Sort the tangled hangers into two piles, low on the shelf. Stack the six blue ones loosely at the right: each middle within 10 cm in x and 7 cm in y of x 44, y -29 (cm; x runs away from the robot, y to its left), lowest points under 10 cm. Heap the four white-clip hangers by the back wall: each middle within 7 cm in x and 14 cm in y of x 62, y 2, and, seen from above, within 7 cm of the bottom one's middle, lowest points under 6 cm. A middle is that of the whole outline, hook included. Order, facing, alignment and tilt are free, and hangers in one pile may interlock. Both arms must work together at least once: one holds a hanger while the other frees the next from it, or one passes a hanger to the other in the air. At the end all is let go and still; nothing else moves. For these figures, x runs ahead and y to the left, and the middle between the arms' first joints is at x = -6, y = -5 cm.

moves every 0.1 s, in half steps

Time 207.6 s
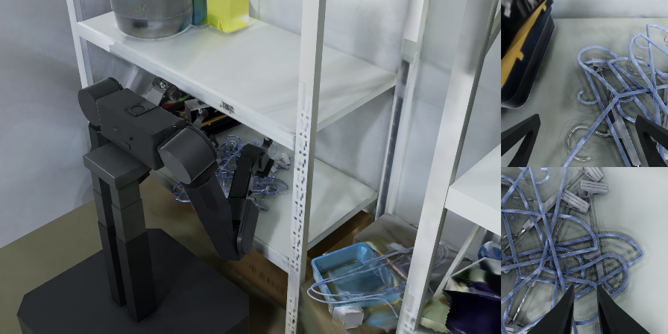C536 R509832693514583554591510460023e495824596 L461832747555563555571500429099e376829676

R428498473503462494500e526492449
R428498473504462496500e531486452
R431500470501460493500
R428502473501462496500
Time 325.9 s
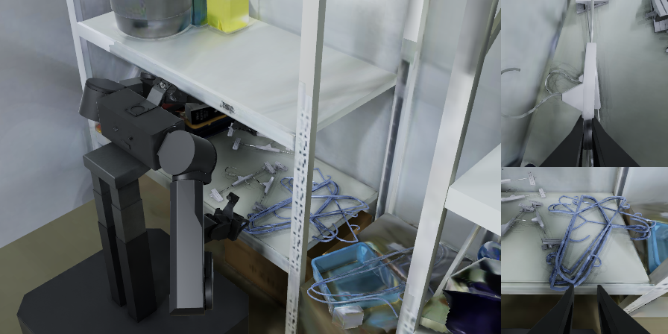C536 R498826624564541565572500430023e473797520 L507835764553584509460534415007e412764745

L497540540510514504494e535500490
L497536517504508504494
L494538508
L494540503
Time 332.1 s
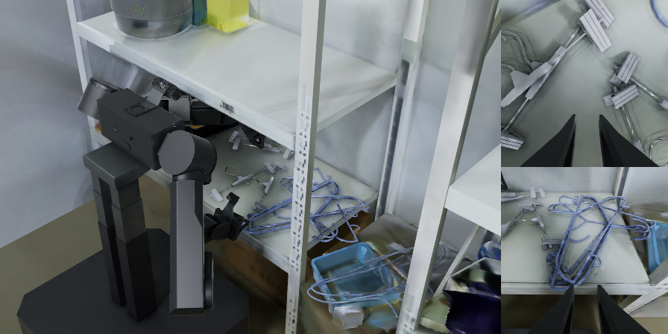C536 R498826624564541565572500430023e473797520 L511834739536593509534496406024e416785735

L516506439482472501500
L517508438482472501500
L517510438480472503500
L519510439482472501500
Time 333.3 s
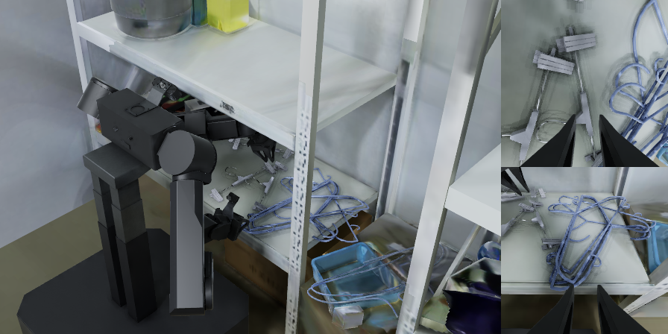C536 R498826624564541565572500430023e473797520 L519832712531595496586470458024e434794718

L506534466486478506500e519518468
L502542479491488506500
L496546487494490506500
L494544486494492506500
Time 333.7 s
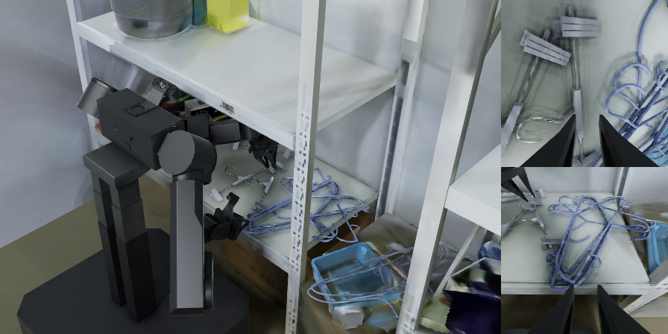C536 R498826624564541565572500430023e473797520 L521837709531595493589468468024e436797714

L496530487496494504500
L496528490
L496530493
L494536491
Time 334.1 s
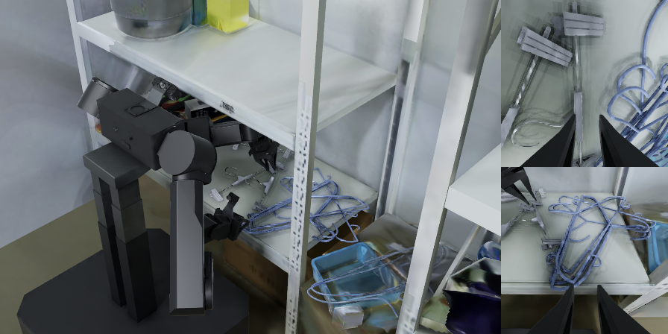C536 R498826624564541565572500430023e473797520 L521839709531595493590468470024e436798712

L494536489
L494532489
L494526489
L496520490
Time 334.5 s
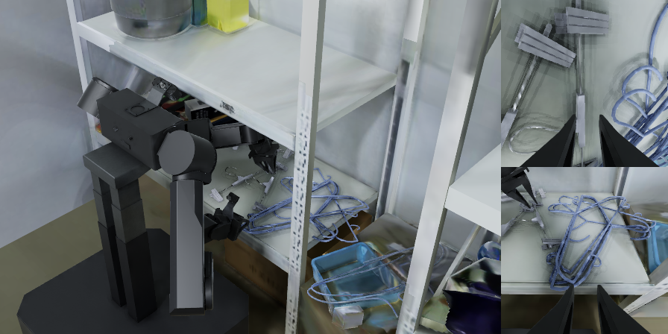C536 R498826624564541565572500430023e473797520 L521841709531595493590468470024e436800711

L496518490
L496518490
L496514493
L497508497
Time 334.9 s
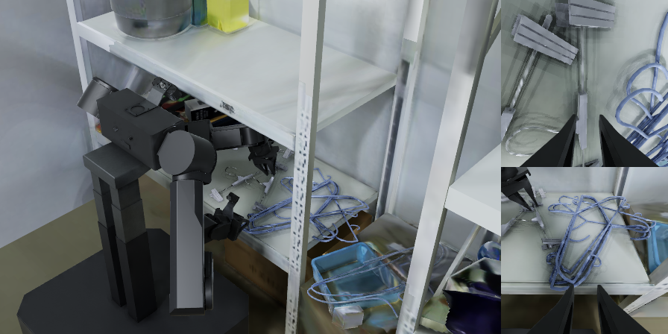C536 R498826624564541565572500430023e473797520 L520843708530595492591469471024e436800710

hold
hold
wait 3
L503514500
L504524501
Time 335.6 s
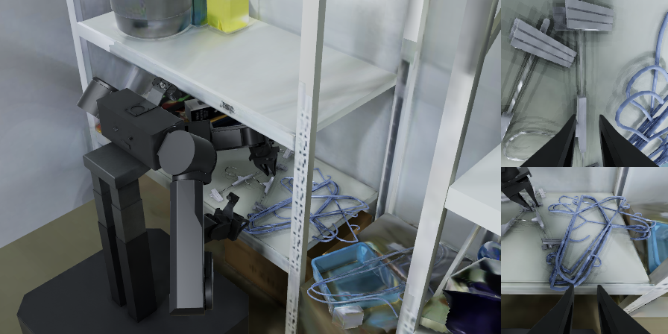C536 R498826624564541565572500430023e473797520 L521844708530595494590469470024e436800710

L501530499
L500520500
L500514500
L503512500
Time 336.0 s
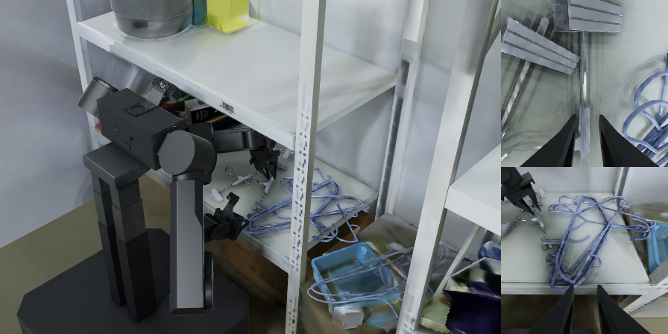C536 R498826624564541565572500430023e473797520 L521848709530595494590470470024e437802708

L503516497
L501518496497500503500
L500516497
L501512499
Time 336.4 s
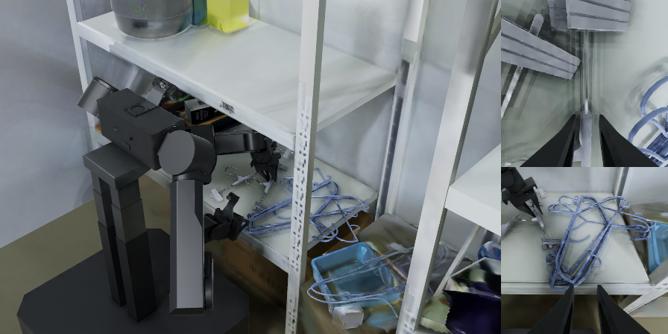C536 R498826624564541565572500430023e473797520 L522851708529596494591471470024e437802707

L501506499
Le501494507
Le500494508
L497502503
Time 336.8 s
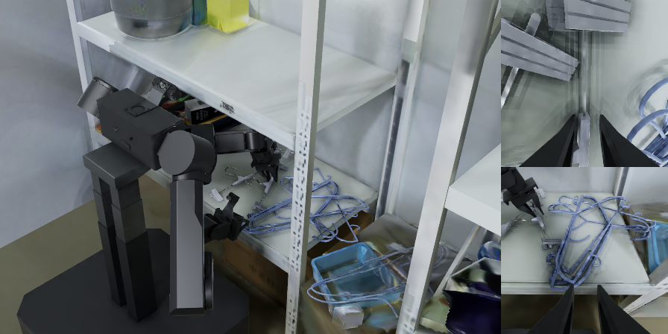C536 R498826624564541565572500430023e473797520 L522851708530595493591470471024e438801707

L497502503
hold
L499502501501502501476
L497502500500500500476
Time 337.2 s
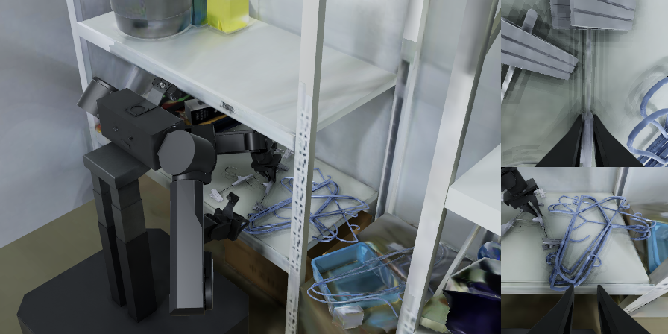C536 R498826624564541565572500430023e473797520 L522852708529595493591470470010e438801707

L500498503500500500490
L503496500500500500493
L501496501500500500493
L500500500500500500493
L490500507
L483498517
L474488528
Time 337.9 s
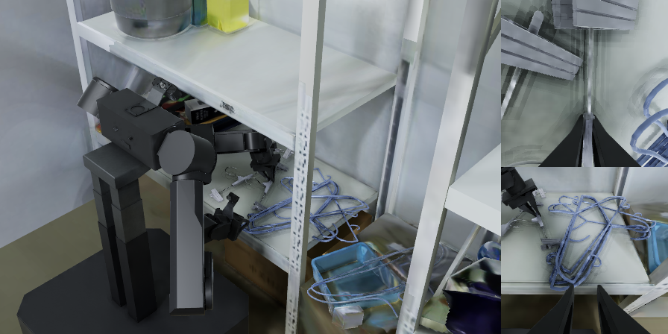C536 R498826624564541565572500430023e473797520 L521852709528596492591471470008e436801709

L469480537
L483446523
L500414506503504494493
L517404500507506490493
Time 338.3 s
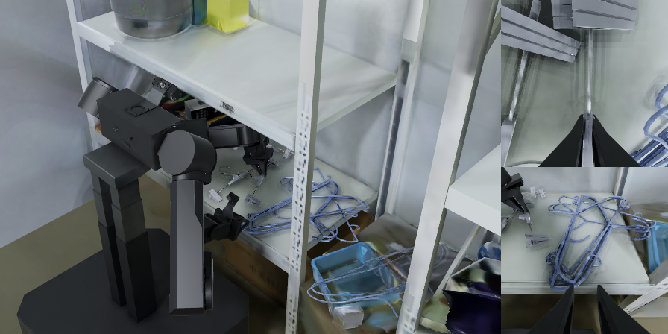C536 R498826624564541565572500430023e473797520 L515845712525596490592473472008e433799714

L523408506509504489493
L513446504506504494493
L504478507504502496493
L501490507
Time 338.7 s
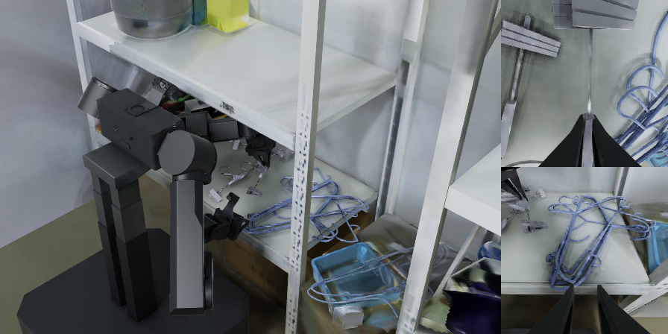C536 R498826624564541565572500430023e473797520 L517837712527596491591471470008e434795717

L501490504
L501488504
L501488504
L501492504
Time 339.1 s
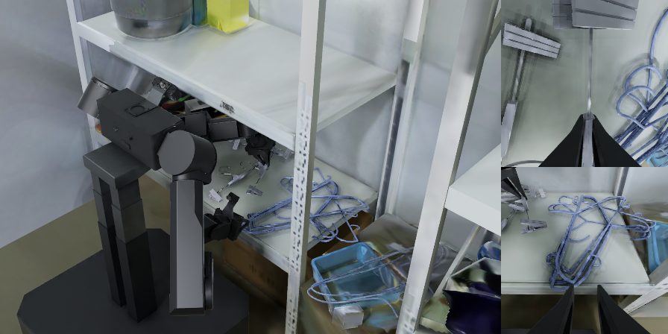C536 R498826624564541565572500430023e473797520 L517836712528596492590471469008e434795717

L501496501
hold
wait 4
L500500508500496500493
L499500516501492499493
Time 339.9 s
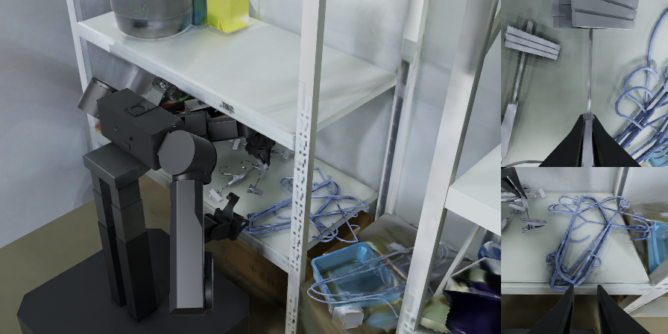C536 R498826624564541565572500430023e473797520 L517836713529595493591470470008e434795717

L496500535501482496493
L493502549500474494493
L488508559499468493493
L484516564499466493493
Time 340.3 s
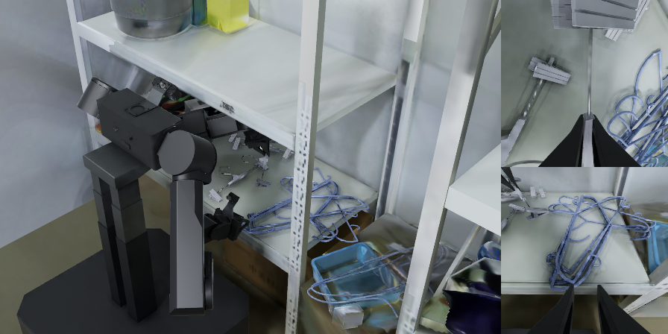C536 R498826624564541565572500430023e473797520 L517833725537593503592464486008e432797717

L486516562496464493493
L487516564494464494493
L493516558496464493493
L500516554496466493493e519522459
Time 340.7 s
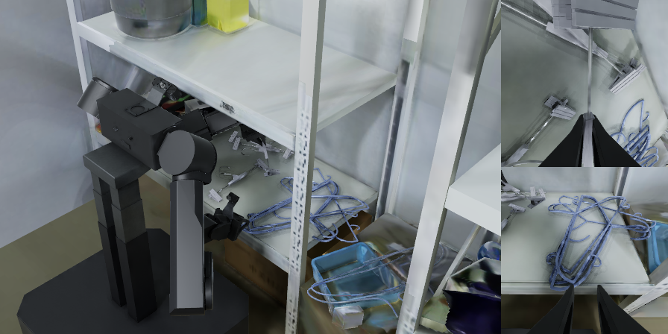C536 R498826624564541565572500430023e473797520 L514832742541590516590457510008e431801713

L504520550492466491493
L505524548489466491493
L507522552492466491493
L510516558494466491493
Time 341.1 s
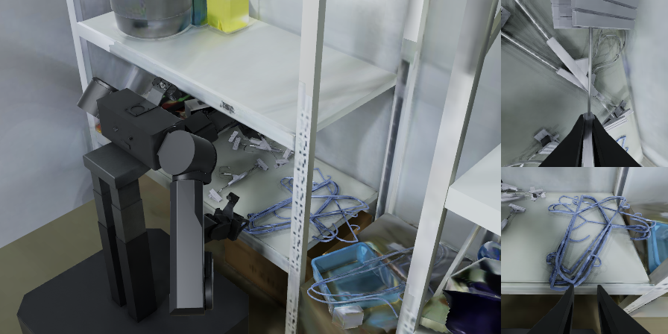C536 R498826624564541565572500430023e473797520 L513835756541587528581451533008e435803707

L520504554493468490493
L521504550493470490493
L517510520492484494493
L513526507490488496493
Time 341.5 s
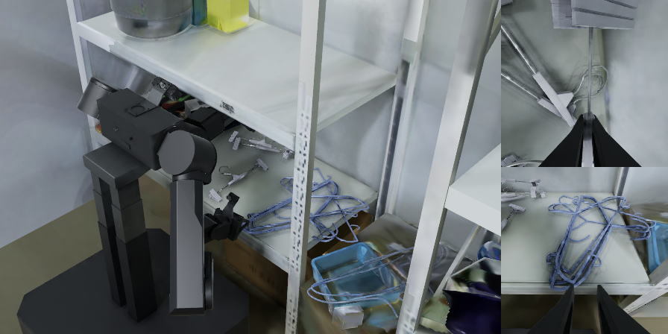C536 R498826624564541565572500430023e473797520 L514834768541584536569446548008e441799706

L514534511496486496493
L514528506493490496493e506486511
L518526493493498499493e499490516
L506528500
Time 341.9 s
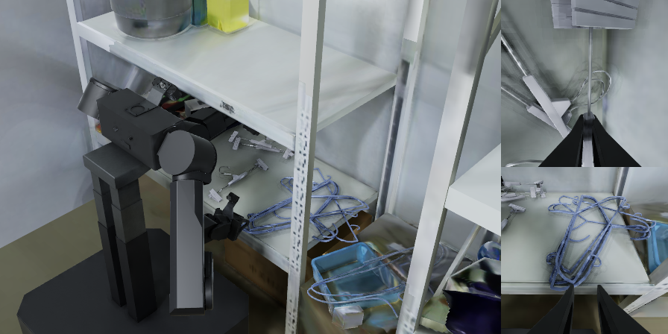C536 R498826624564541565572500430023e473797520 L517839770541583537564445553008e442798706

L501528501
L501526499497500500493
L506522494
L504518493
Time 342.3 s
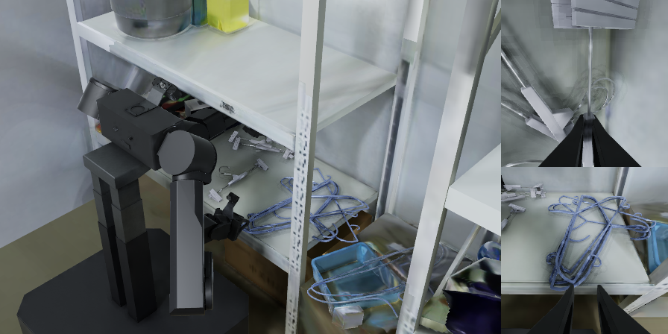C536 R498826624564541565572500430023e473797520 L517842771541583538564444553008e441798707

L503522492
L501522493
L500524492
L501520493e491496514
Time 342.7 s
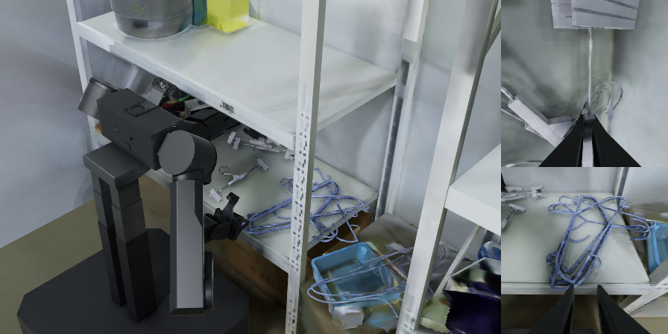C536 R498826624564541565572500430023e473797520 L517843771542583537563444554008e441798707

L500516492e493496513
L493512499501502507493
L499512493
L503510492
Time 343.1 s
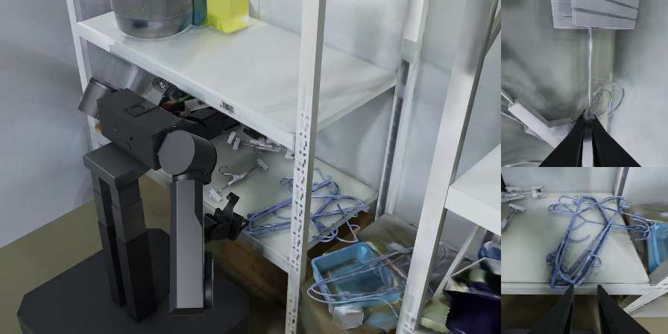C536 R498826624564541565572500430023e473797520 L517844771542583538563444554008e440798709

L503510492
L501510490
L504506493
L503504494
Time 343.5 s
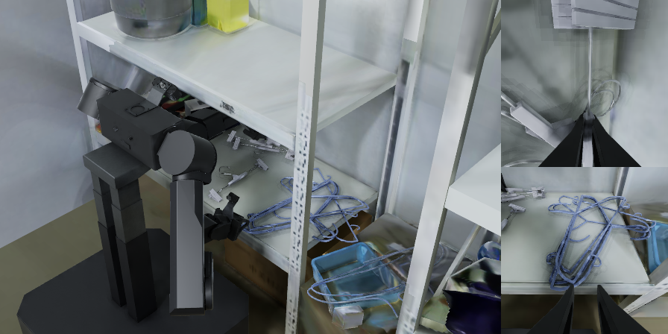C536 R498826624564541565572500430023e473797520 L517844771541583537563444554008e440798709

L501506496
L500504497
L497506497
hold
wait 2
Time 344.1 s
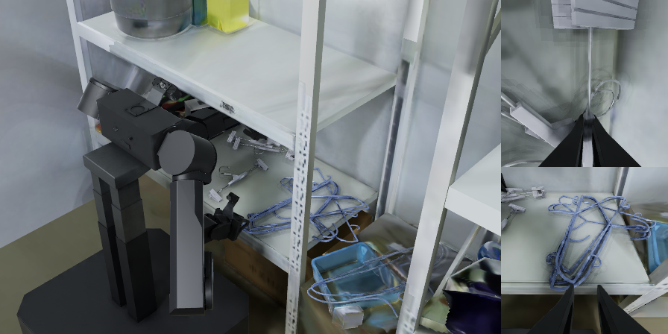C536 R498826624564541565572500430023e473797520 L517845771541583537564445554008e440798709

L500500500500500500517
L500500500500500500517
L500498500500500500514
hold
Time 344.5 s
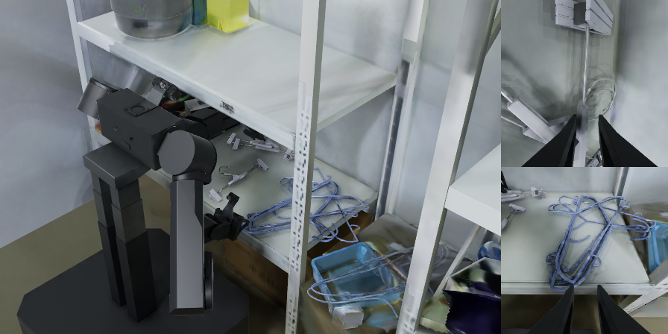C536 R498826624564541565572500430023e473797520 L517845771541583537564445554022e440798709

hold
hold
hold
L490476493
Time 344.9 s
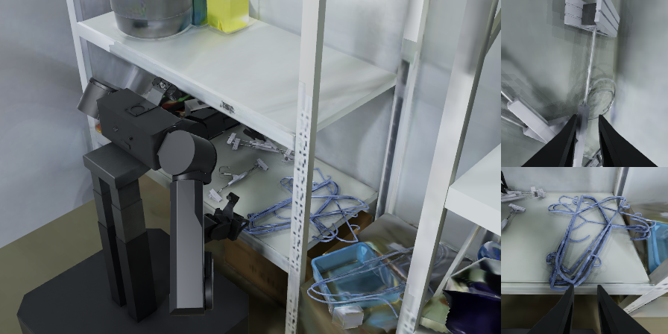C536 R498826624564541565572500430023e473797520 L516844770540584536564446554023e440798709

L480454483
L476440487506500497500
L483432486506500494500
L497446494507500493500
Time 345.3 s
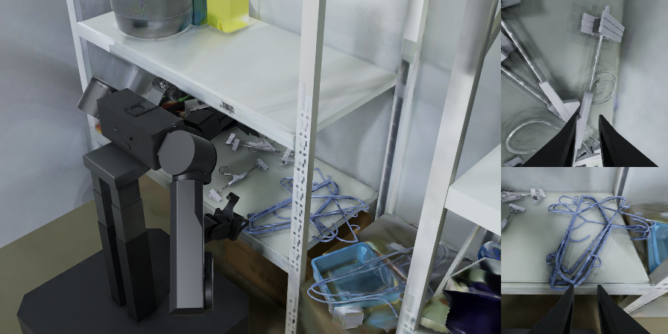C536 R498826624564541565572500430023e473797520 L511836767539585535565448555023e438802706

L506470503509500494500
L504494499
L503500494
L503500494
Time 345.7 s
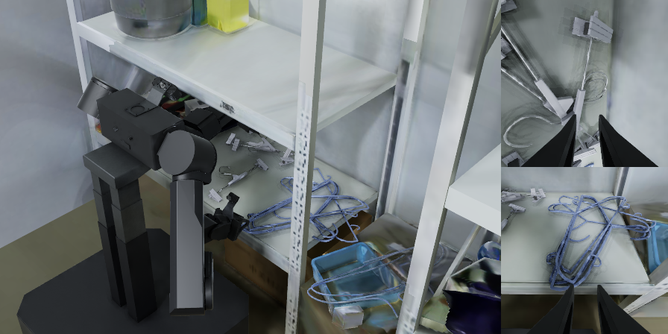C536 R498826624564541565572500430023e473797520 L511834767539584537565446554023e438802706

L503500494
L503498497
L503496500
hold
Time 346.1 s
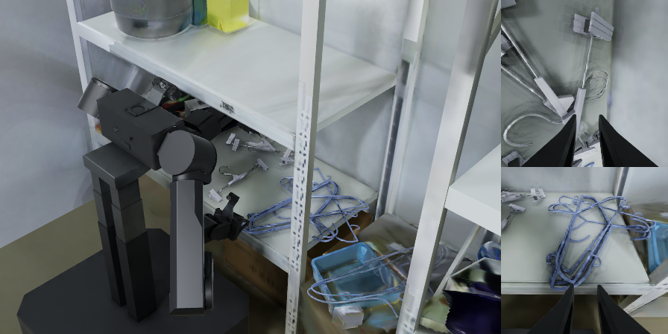C536 R498826624564541565572500430023e473797520 L511834766540584537564446554023e437802706

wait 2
L499498493500504500500
L496498487499510501500
L487500479499522507500
L479502473500530511500
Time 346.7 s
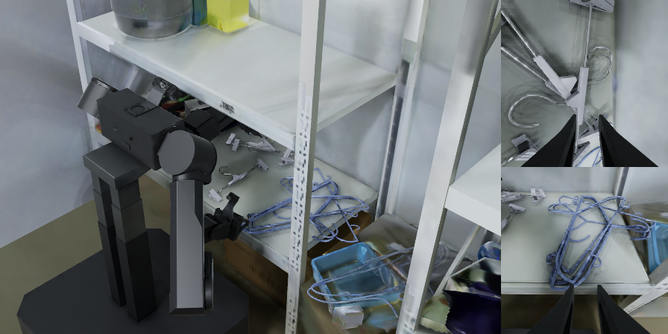C536 R498826624564541565572500430023e473797520 L513834760543585529572448546023e435803708

L469500480503532514500
L472500472503534514500
L479496467504534513500
L479496465503536511500
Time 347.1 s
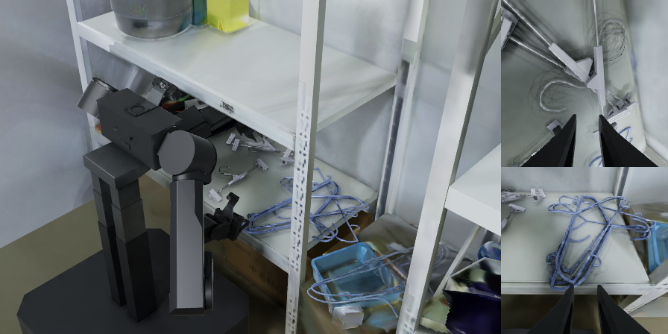C536 R498826624564541565572500430023e473797520 L509834751542589517585455526023e427801716

L476498465500536511500
L473498470501536513500
L477494472501536513500
L482488470503536511500
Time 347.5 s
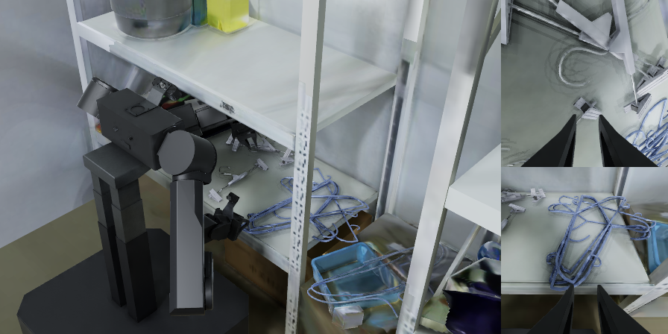C536 R498826624564541565572500430023e473797520 L504836741535593503593464503023e420797725

L487480473504536510500
L486482472503536511500
L483486472501536510500
L483486472501536510500e493468524
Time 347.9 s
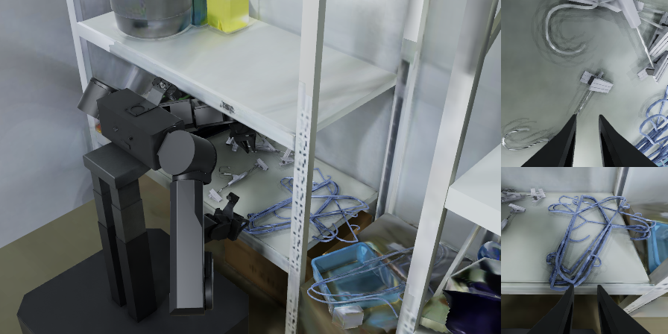C536 R498826624564541565572500430023e473797520 L502835732528596493593471477023e419789731

L480488472501534510500e497468523
L485490467501536510500
L483488472503536511500
L483486474500534511500
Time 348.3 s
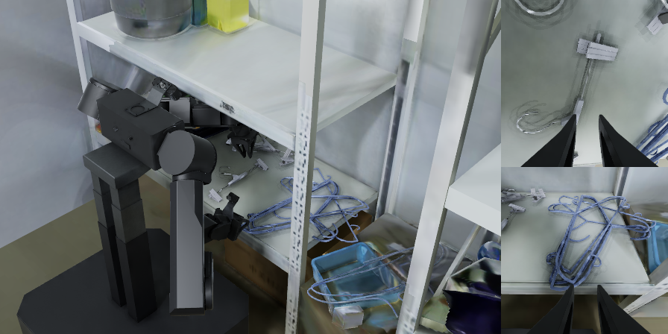C536 R498826624564541565572500430023e473797520 L498835722517597486585478453023e420784734

L485492470499534510500
L485496473501532510500
L486512486501522507500e508466514
L493522499501510504500e506474511
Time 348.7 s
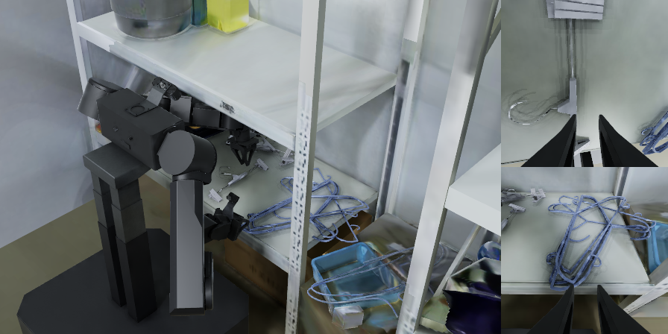C536 R498826624564541565572500430023e473797520 L496837714508598480575481436023e422780736

L493520518506504503500
L496518516
L494518517500498503500
L494518517e501488504
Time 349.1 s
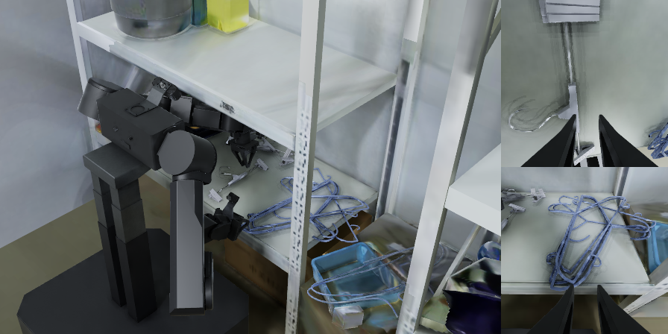C536 R498826624564541565572500430023e473797520 L496839713508598481572481433023e422779736

L493522516500494506500e501490504
L493518524504494504500
L500512525503494500500
L498516521
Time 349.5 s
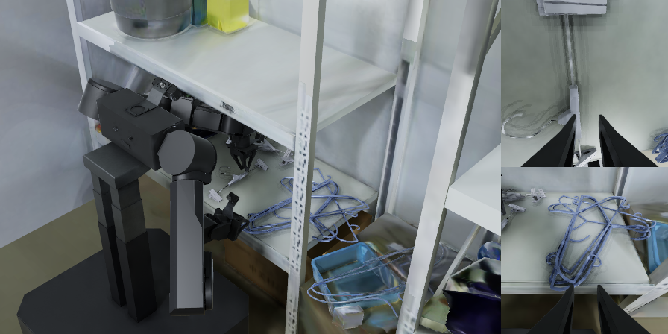C536 R498826624564541565572500430023e473797520 L496842713507598481572482433023e422779736

L498512521501494501500
L494510517501494504500
L494508517
L496506518
L496504518
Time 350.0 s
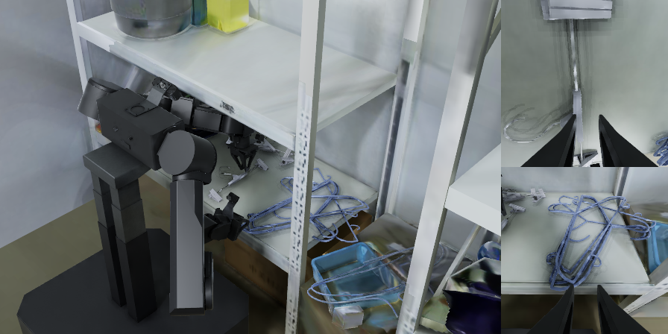C536 R498826624564541565572500430023e473797520 L496843714507598482572482433023e422779736

L496504518
L499502513
L500500508
L500500506
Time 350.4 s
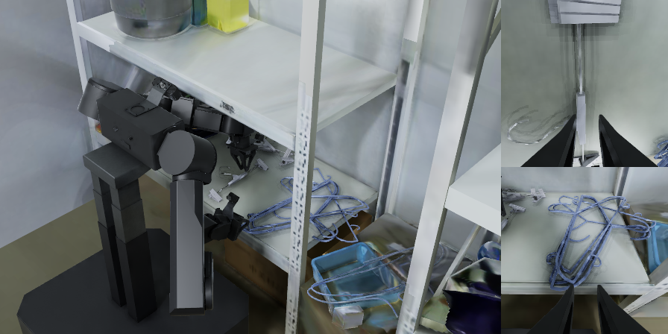C536 R498826624564541565572500430023e473797520 L496844715506598482573483434023e422779736

hold
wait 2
L501512501
L501520501
L499526501
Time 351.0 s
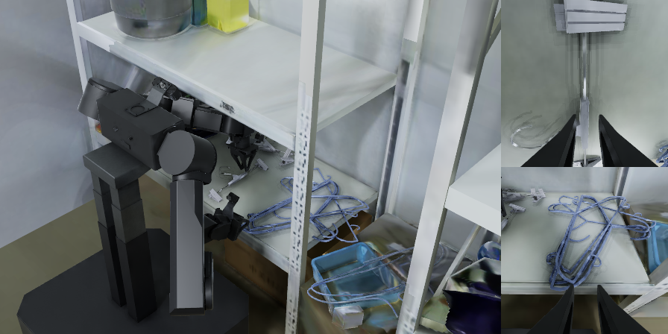C536 R498826624564541565572500430023e473797520 L496845717506598483574484434023e422779736

L496520496
L499518493499498499500
L501516493
L500520492
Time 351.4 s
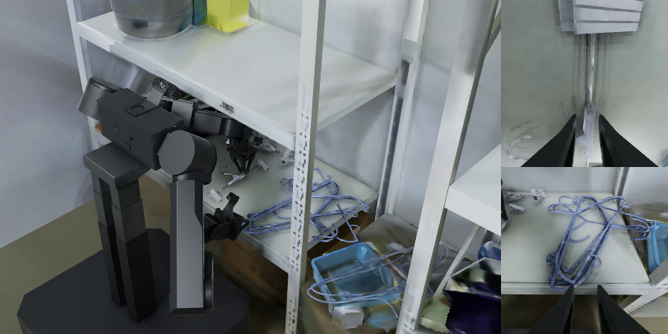C536 R498826624564541565572500430023e473797520 L495849717507598483574484435023e422781735

L501518493
L503516494
L503512494
L501508493
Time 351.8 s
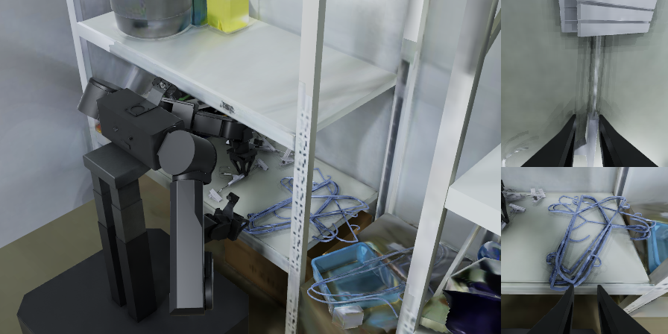C536 R498826624564541565572500430023e473797520 L495851718507598483574484435023e422782734

L501502493
L503500492
L503502492
L503500492
L501502493
L503500494
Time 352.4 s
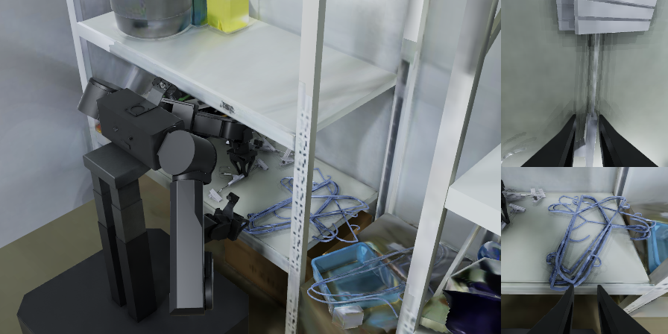C536 R498826624564541565572500430023e473797520 L495851717507598483574483435023e422783734

L501500496
hold
hold
hold
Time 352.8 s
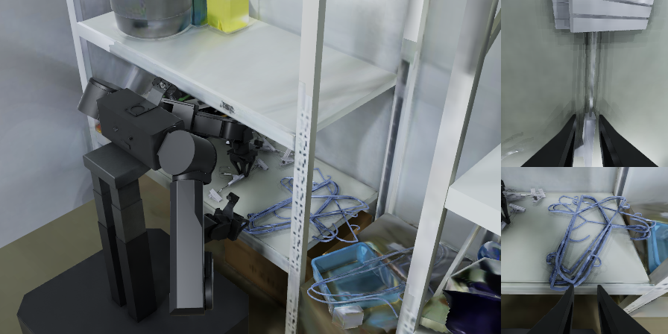C536 R498826624564541565572500430023e473797520 L495851717507598482574483435023e422783734

L500500500500500500478
L500500500500500500478
L500500500500500500491
L500500500500500500494
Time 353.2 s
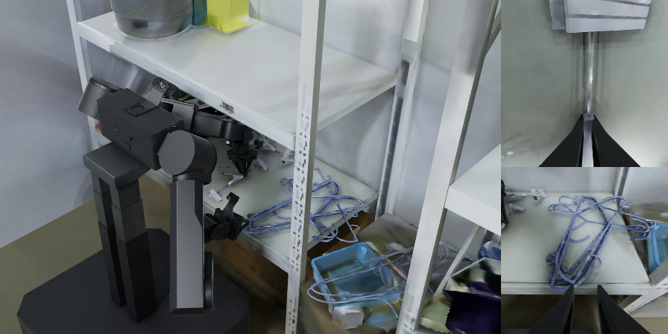C536 R498826624564541565572500430023e473797520 L495851717507598482574483435007e422783734

L500500500500500500494
L500498500500500500494
L499482499
L497464500500500503494
L503432500
L510406504
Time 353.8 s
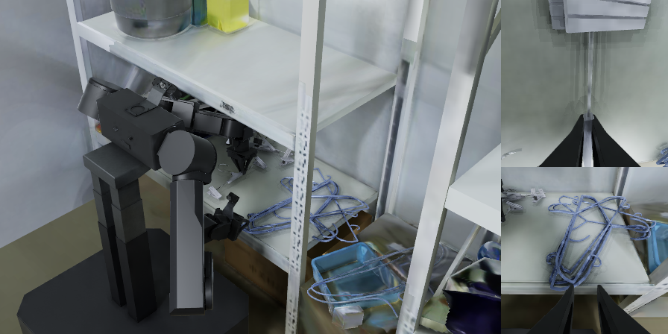C536 R498826624564541565572500430023e473797520 L495845715505598481575484436007e422781735

L510412510503504494494
L501434507
L496468501
L499484501
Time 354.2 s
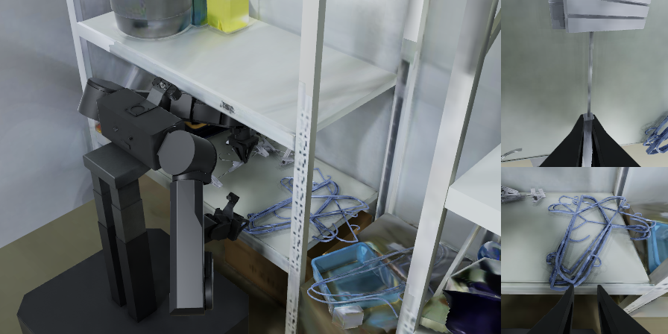C536 R498826624564541565572500430023e473797520 L496835716507598481575483436007e423775738

L497492503e501482507
L497492503
L497488511
L499490510
